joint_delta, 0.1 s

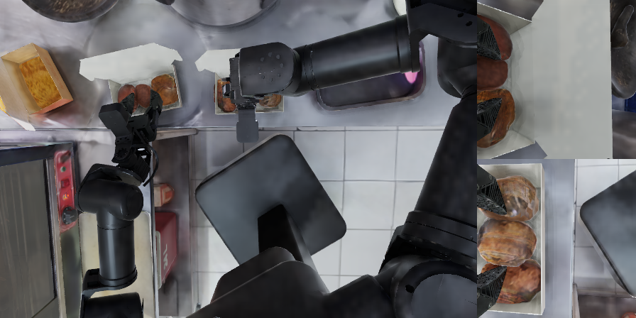R joints 112 -125 -75 -112 27 6 63, 334 -204 58, -1 -1 -100, 52 86 -1, 68. L joints -12 21 -35 -102 35 46 20, 500 46 59, 68 -28 -67, -38 -92 0, 51. Camera 255 -169 875, -7 11 -99, -55 -84 -5

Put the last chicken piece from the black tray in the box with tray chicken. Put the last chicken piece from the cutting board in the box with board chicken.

R469539481436493509539501 L492509531441540571522501
